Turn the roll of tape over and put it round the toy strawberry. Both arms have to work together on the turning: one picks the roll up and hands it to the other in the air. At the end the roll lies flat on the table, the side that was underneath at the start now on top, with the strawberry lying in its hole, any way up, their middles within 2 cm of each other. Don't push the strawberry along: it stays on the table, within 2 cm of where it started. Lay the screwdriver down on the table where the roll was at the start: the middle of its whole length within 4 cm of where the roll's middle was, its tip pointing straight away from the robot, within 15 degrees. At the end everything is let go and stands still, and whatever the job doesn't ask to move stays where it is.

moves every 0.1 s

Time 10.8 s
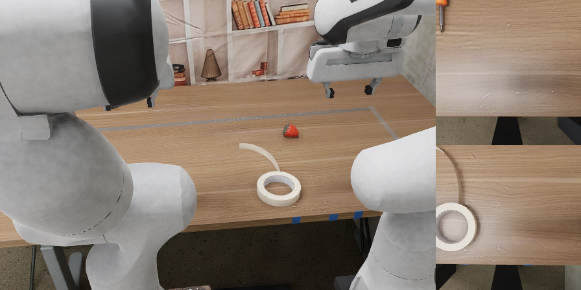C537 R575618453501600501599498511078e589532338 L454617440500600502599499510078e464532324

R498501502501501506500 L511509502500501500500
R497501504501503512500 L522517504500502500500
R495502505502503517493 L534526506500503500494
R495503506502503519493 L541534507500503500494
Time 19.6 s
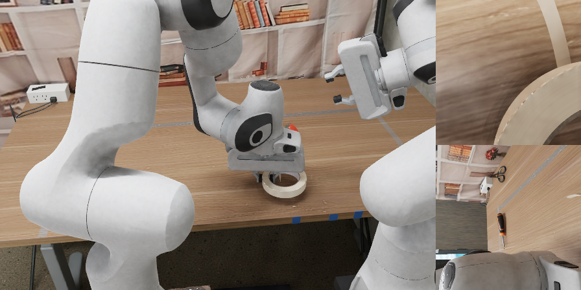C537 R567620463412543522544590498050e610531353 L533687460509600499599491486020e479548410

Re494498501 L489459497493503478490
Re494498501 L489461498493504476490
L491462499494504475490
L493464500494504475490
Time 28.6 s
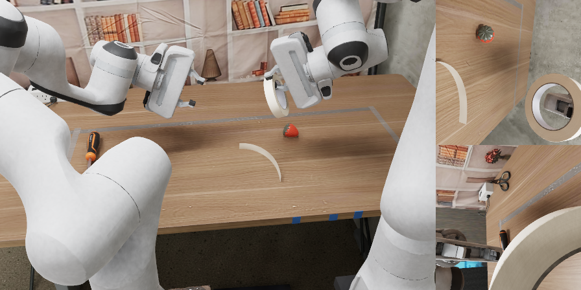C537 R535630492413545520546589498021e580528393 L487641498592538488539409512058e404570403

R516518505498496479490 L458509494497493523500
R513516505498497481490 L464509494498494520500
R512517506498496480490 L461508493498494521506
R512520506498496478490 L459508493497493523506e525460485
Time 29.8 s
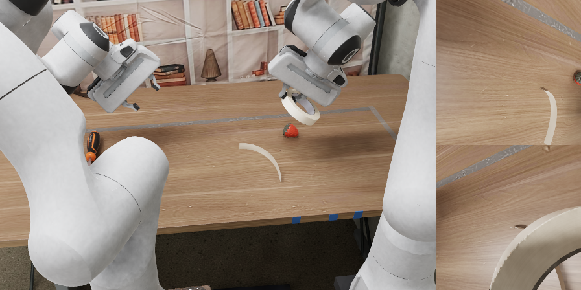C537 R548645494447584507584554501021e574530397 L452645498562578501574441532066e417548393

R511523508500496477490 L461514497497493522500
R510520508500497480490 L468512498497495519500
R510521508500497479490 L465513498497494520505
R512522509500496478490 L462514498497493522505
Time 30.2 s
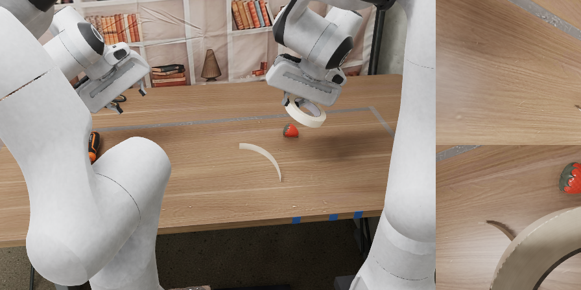C537 R551650494462592504593538504021e569531399 L441649497548588502580456540069e421545393

R511519509500496480490 L467513499498494519500
R512521510500496479490 L465513499498494520500
R513522510500496477490e471514512 L462514499498494521500
R512519510501496479490e475512510 L467512499498495518500
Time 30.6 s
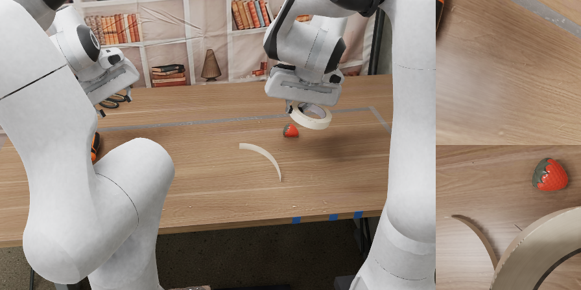C537 R555656495480598500598520507020e564534402 L429653497531595502583472547070e424544394

R510517510501497481490 L468512500498495518506e515497509
R507515509501497484490 L470511501498495517506e514498509
R506513509502497485490 L472510502498495516500
R505511509502497487490 L477507503499496514500
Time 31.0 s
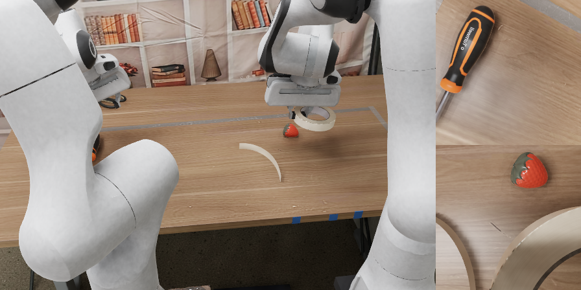C537 R557660495493600498599507510020e559536404 L420656496517599501583485553075e427543396

R503507508502498490490 L480506503499497512500
R502504508502498493490 L483505503499498510500
R502501507503499495490 L486505503499499509500
R501499507503499496490 L488504503500499508500
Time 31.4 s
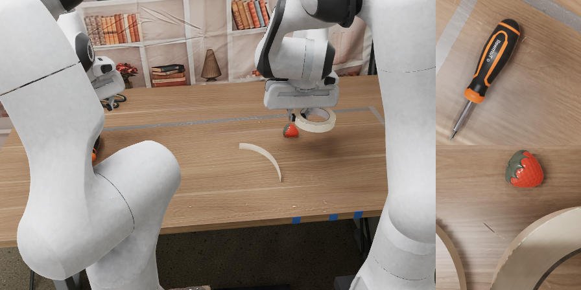C537 R558662496497600498599503511020e556538405 L415657496509600500582493556075e428543397

R501499506503499496490 L489504504500499508500
R501499506503499496490 L490504504500499507500
R500500505502499497490 L490504504500500507500
R500501503 L492504504500500506500
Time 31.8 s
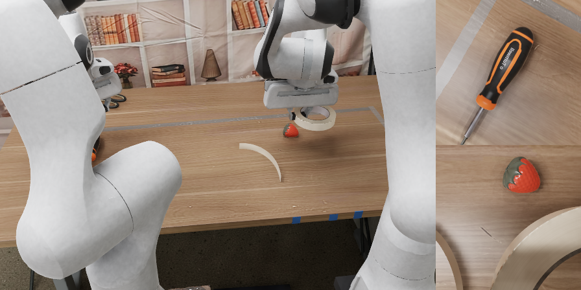C537 R558661497499600500599501511020e556538404 L412658496504600500581497558075e428544397

L495504504500501505500
L497503504500501504500
L499503504500501503500
L499503504500501503500
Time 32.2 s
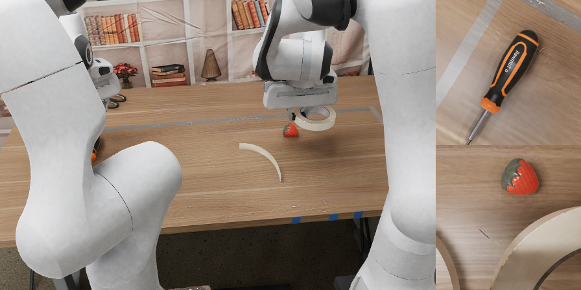C537 R558662497500600500599500512020e555539405 L411658496502600499581498559075e429544398

L499503504500501503500
L500503504
L500503503
L500502502
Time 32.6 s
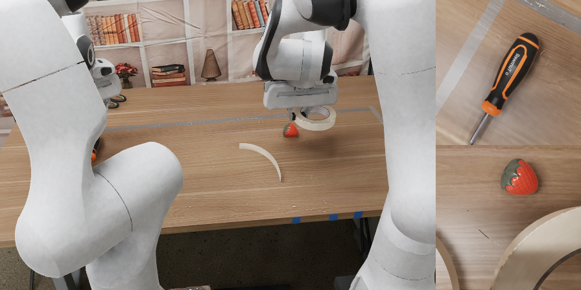C537 R558662497500600500599500512020e555539405 L411658497500600499581501558075e429544398

L499502501
L499502501
L500502501
L500502501
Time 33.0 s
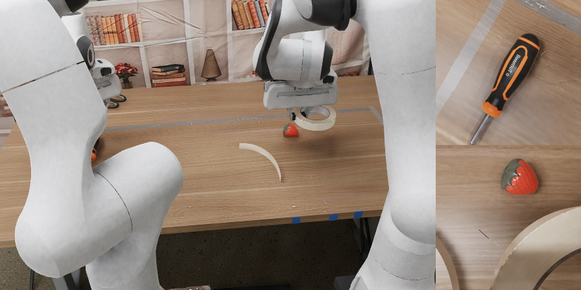C537 R558662497500600500599500512020e555539405 L410659497500600499581501558075e429544399

hold
hold
hold
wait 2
R495502507500500500506 L500499500500478500500
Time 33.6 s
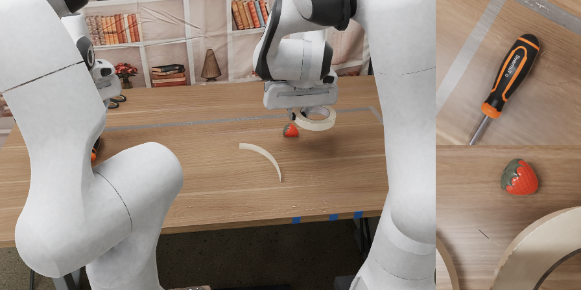C537 R558662497500600500599500512020e554539405 L410659497500600500580500560075e429544399

R491506516 L500499499500455500500
R485511526 L501499499500437500500
R482517534 L503498499501429499500
R481522538 L504496499501425499500
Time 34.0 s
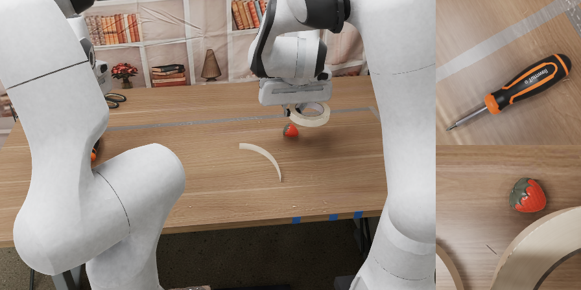C537 R554662503500600502599500512020e552541408 L410661498499600499533501595075e431545401

R481525539 L503494498501423499500
R481526539 L502492497500423499500
R481527538 L502491497500422499500
R483529534 L502491496501422500500e525492502
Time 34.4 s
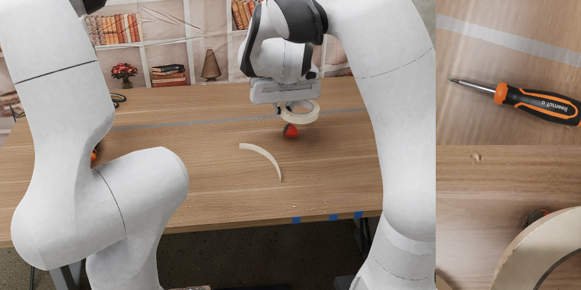C537 R549666513501600502599499513020e547549414 L409661498500600499456501590075e435544403

R485531530 L503491496501422500500e525492502
R488534524 L504491496501422499500
R490536519498501501500 L505491496501422499500
R493537514498501502500 L499502505501441499500
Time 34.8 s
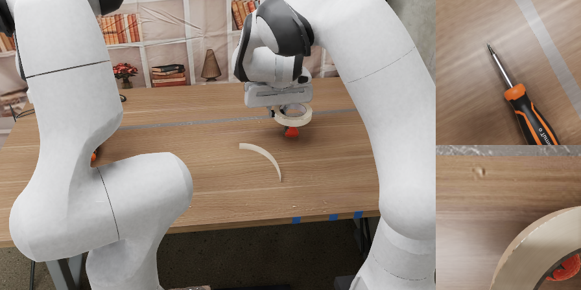C537 R547673519502600502599498512020e544556420 L409661498499600499406499533075e440544405

R494536510498501502500e498525522 L493513514501460499500
R496528507 L494514515501478498500
R498524506 L491524521501484498500
R498521506 L490531525501485498500
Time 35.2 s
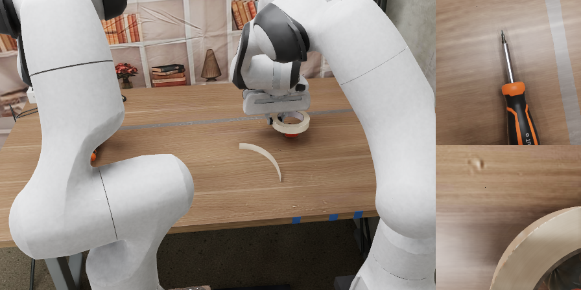C537 R546680520501600499599499512020e543561424 L407665501498600499400498507075e440548409

R498521506 L489534528501486498500
R497523505 L491540526501486498500
R498525505 L493545523501485498500
R498522505 L495537518501488498500
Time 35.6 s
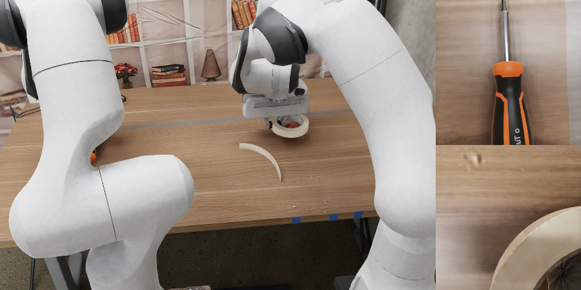C537 R546684520502600499599498512020e543563426 L404676507499600499400499494075e438556417

R499522505 L497536513501492498500
R499522505 L499534509501495498500
R498522505 L500531507501497499500e503522516
R498522505 L500529506501498499500e504521515
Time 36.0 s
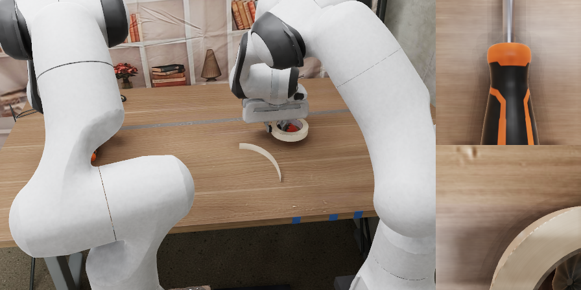C537 R546688520502600499599498511021e542565427 L403687508499600498401499490075e436564422

R498521504 L500523505
R499519504 L501517505
R499516504 L500508505
R499513504 L499502504
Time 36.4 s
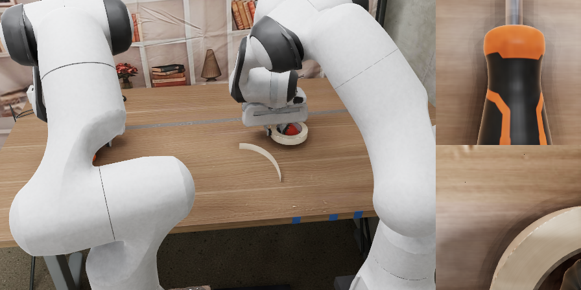C537 R546690520502600499599498511021e542567428 L404694509499600498401498489075e437568425

R499510505 L499498504
R499509504 L499497503
R499509504 L500497503
R500509503 L501497502
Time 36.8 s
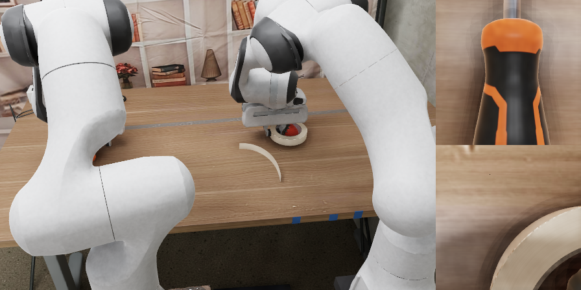C537 R545692520501600500599499511021e542568429 L403693509499600499401499489075e437568425

R500507502500500501514 L501498501501500498495
R500504501500500500508 L501498500501500499495
R499501501500500500505 L500499500500500499491
L500499499500500500491
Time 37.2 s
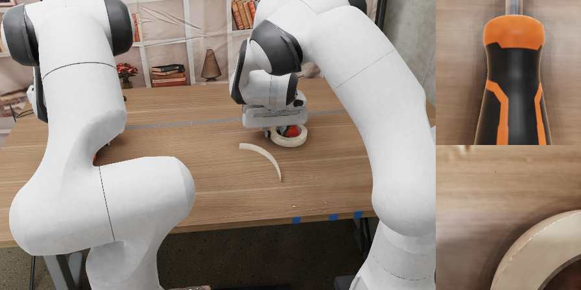C537 R546693521500600500599500511025e542569430 L404693510500600500401500488059e437568425

L500499499500500500495
L500499499500500500491
L500499499500500500491
L500499499500500500491
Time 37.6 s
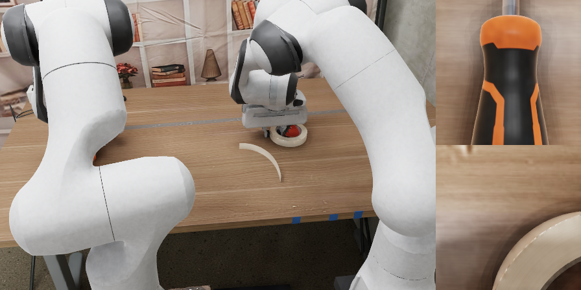C537 R545693521500600500599500511026e542569430 L403693510500600500401500489044e437568425

L501499499500500500491
L501499499500500500491
L501499499500500500491
L500499499500500500495
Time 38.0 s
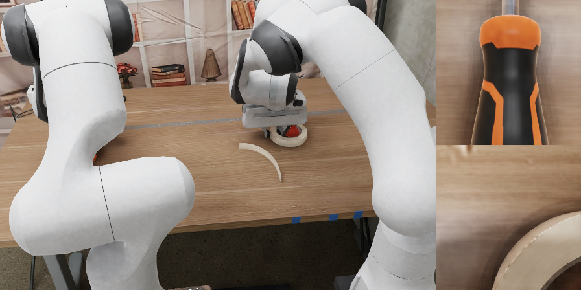C537 R545693521500600500599500511026e542569430 L404693510500600500401500489038e437568425

L500499499500500500495
R500486498 L500487499500500500495
R500472498 L500475499500500500506
R500451498 L502458498500504500500
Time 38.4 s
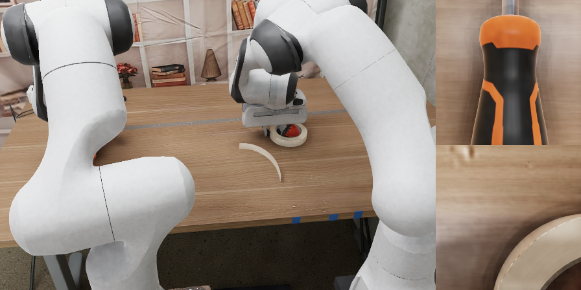C537 R545691522500600501599500511026e542568429 L403691511500600501401500489038e437567424

R501433497 L505444495499508500500
R508422494498500499540 L514438489498512499500
R515419491498501499540 L522436483498515499500
R525431489497501499538e527453475 L526447480497514500500
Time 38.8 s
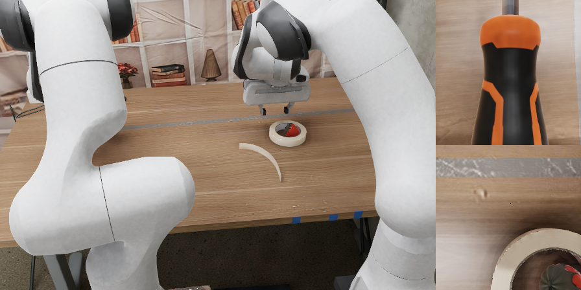C537 R547671525499600503599500513067e545558424 L406675511500600502400500499038e440558419

R532443488497502499517e528460480 L527458478497513500500
R535456488497502499506 L524469478497511501500
R538464490497502499500 L517481482497523501500
R537469491497501499500 L509489485497533501500
